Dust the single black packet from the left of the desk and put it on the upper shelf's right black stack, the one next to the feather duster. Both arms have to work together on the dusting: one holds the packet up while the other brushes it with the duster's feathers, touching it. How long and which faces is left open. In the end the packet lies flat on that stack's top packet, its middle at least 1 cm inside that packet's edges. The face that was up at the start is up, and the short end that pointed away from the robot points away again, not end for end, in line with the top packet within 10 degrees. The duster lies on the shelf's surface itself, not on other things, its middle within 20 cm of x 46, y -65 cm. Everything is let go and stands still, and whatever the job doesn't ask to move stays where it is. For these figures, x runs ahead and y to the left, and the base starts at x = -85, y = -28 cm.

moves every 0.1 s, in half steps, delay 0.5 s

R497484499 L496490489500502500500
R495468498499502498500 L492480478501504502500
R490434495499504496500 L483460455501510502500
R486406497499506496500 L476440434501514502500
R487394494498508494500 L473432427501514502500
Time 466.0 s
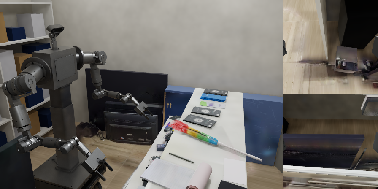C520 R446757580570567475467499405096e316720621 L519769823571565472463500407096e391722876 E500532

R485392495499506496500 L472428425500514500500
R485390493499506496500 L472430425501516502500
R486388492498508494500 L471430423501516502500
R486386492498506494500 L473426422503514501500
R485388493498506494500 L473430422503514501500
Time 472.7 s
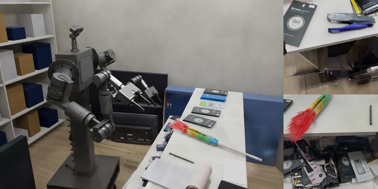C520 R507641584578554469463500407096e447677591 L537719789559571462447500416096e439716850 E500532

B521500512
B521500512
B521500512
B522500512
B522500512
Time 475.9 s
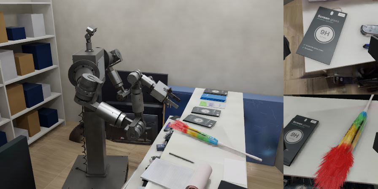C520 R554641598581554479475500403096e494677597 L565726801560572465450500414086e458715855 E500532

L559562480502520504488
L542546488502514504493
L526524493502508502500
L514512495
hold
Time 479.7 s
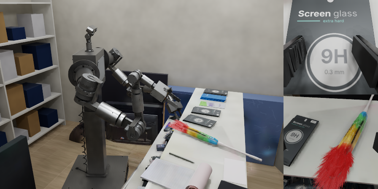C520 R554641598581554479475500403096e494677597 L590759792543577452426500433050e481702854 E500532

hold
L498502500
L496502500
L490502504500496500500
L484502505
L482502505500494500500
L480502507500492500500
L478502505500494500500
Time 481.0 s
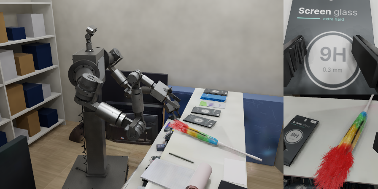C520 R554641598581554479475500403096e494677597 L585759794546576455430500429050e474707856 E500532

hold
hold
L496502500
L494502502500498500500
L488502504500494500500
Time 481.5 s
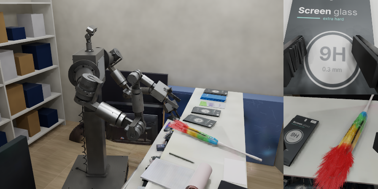C520 R554641598581554479475500403096e494677597 L582759795547576456432500427050e471709856 E500532

L482502505500492500500
L478502505500492500500
L476502507500490500500
L476502507500490500500
L476502507500492500500
L482502505500494500500
L488502502500496500500
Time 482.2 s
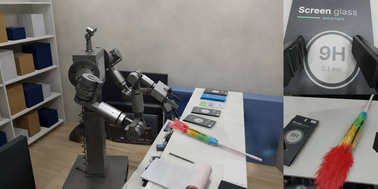C520 R554641598581554479475500403096e494677597 L579759796549576458435500424050e467711856 E500532

L494502500
hold
hold
hold
L500494500
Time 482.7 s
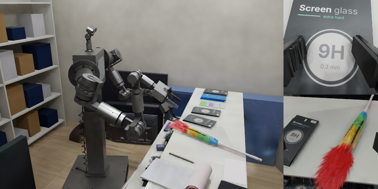C520 R554641598581554479475500403096e494677597 L574759798553576462441501419050e460714856 E500532

L500486500
L490478508506506488500
L481472517513512475500
L467478529523520461504
L457480538528526449500
L449484540530526451500
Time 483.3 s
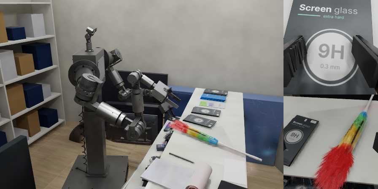C520 R554641598581554479475500403096e494677597 L573758798553577463442501419050e458715857 E500532

L449484540530524451500
L453488536530526449506
L455496534532526449506
L461504529532524449500
L465514523530524451500
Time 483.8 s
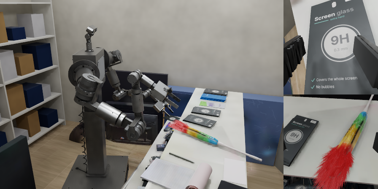C520 R554641598581554479475500403096e494677597 L567751805571561465436536433053e443719868 E500532

L469516519530526451500
L473518519530524451500
L477518521526522453500
L479514519524522453500
L489512518519514467500
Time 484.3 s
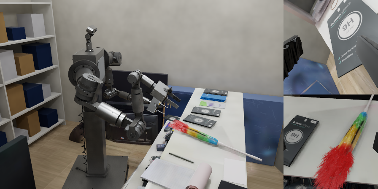C520 R554641598581554479475500403096e494677597 L556747813586530459455582466059e418721879 E500532

L494508510511508482500
L496502504506504492500
hold
hold
hold
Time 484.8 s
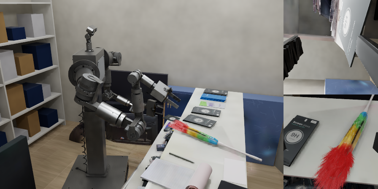C520 R554641598581554479475500403096e494677597 L549751818582503443493600496059e409722868 E500532

L506508496500500498495
L510518492502498498495
L519530485502498500481
L527540479500500500482
L531530479500500498482
L529516479500500498486
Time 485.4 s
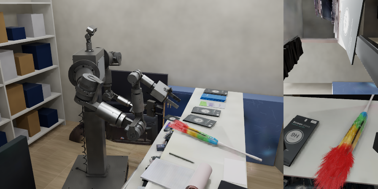C520 R554641598581554479475500403096e494677597 L548752819581500441499600500058e412722867 E500532

L527508481500500500483
L525506483500500500486
L518502487500500500493
L512500492
L504500496
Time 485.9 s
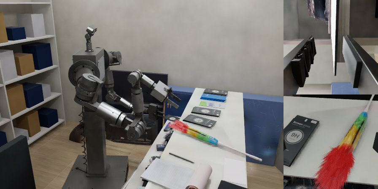C520 R555641598581554479475500403096e494677597 L554760814581500442500600501028e420723862 E500532

hold
hold
hold
L500500500500500500495
L500500500500500500495
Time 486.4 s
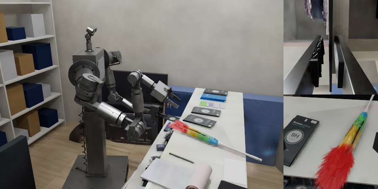C520 R554641598581554479475500403096e494677597 L559761811581500442500600500011e425723859 E500532

L500500500500500500495
hold
hold
hold
hold
L500502500500500500506
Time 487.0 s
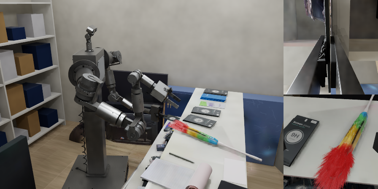C520 R554641598581554479475500403096e494677597 L559761811581500442500600500003e425723859 E500532

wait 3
L500488500
L498474502
L488446500
L482420501
L476404497
L472392491
L471396475
L468408457
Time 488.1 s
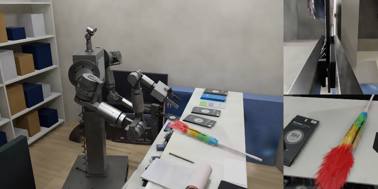C520 R554641598581554479475500403096e494677597 L559756811581500442500600500003e423723860 E500532

L472422437500504500500
L471432423500506498500
L471438415
L473438411500506500500
R510504492500502500500 L473436411498508500500e551498522
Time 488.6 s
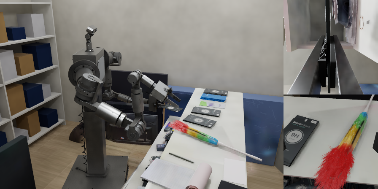C520 R554641598581554479475500403096e494677597 L552729807582500442500600500003e413722870 E500532

R517508483500506502500 L473438413
R533518465502510504494 L471436409500504500500
R550524450502514504494 L471436411500506500500
R556528444502516506493 L471438409500506498500
R556528444502516506494 L473436411500506498500
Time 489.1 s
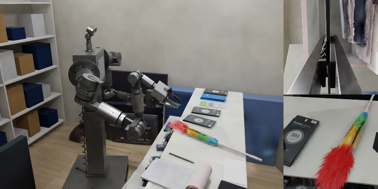C520 R555641598581554479475500403096e494677597 L545711785579500439500600501003e417721874 E500532

R558528442502516506492 L475434411500506500500
R558528442502516506493e504498508 L473432409500506498500
R556526442504516504493e506494514 L473434411500504498500
R556528444504516506494 L473434411498506500500
R558528442502516506492 L473432409498506500500
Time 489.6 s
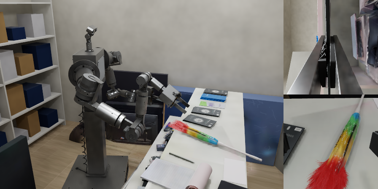C520 R567646586576558470464501407088e493679595 L537694761577501436500600501003e434720871 E500532

R558526444502516504494 L473434411500504498500
R558528442504516506493 L473436411500504498500
R556526444502516506494 L473438417498506500500
R554524446502516504492e523464515 L480454441
R554524446502514504493e525458517 L489470462
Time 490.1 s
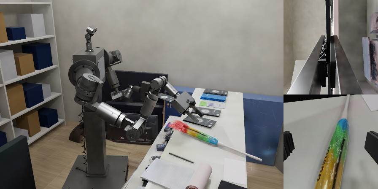C520 R583653570568562461449501414075e494677595 L530677737573501432500600501003e447718853 E500532

R539516467502510504500 L495488484
R521508479502506502500 L498496496e516496503
R510504490 Le516496507
hold
hold
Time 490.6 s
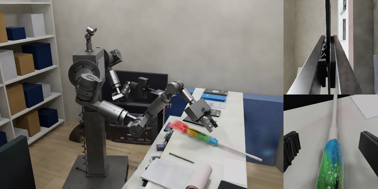C520 R599661553558566452436500423063e499669596 L524662717571500430500600500003e453712833 E500532

hold
hold
hold
R508506494
R514514488
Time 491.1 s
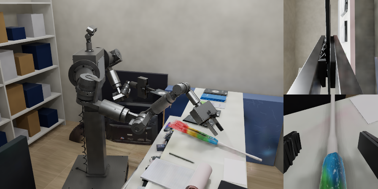C520 R604662549555567450434500425062e501664597 L524661716571500430500600500003e455711831 E500532

R523528475502502500489
R535540465502502502489
R535544469500500502488
R531540467500500500490e509484528 Le502496502
R521538479502500500486e509494530
R514536498504498500489 L500504500
R506522496500500500493 L500504500
R502514498500500500495
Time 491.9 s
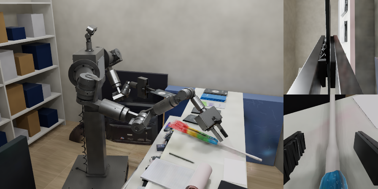C520 R610670543555567450433500426050e502662597 L524661715571500430500600500003e454710832 E500532

R500506500500500500468
R498502500500500502468
R500500500500500500492
R502498500500500500492
R500498500500500500492
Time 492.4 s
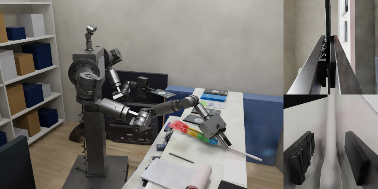C520 R614678539555567450433500426032e502660599 L524661715571500430500600500003e454709832 E500532

hold
hold
hold
hold
R500486500
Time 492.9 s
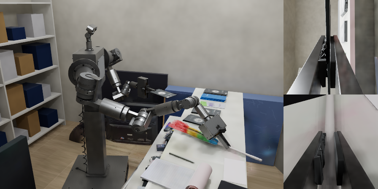C520 R615679539555567450433500426009e502660599 L524661716571500430500600500003e454709832 E500532

R498474500498502498492
R493454524504502490492
R490440548511502482492
R487438575521504471492
R481434597531504463492
R482440603529502465492
R482442603527502467492
